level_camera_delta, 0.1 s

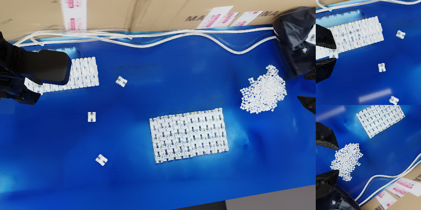R 449 710 145, -32 94 14, 39 0 92, 44. L -103 800 143, 25 97 -4, -13 -1 -99, 19. Camera 851, 18 97 14, 98 -19 0

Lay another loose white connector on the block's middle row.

R500500500500500500501 L500502519501482500493
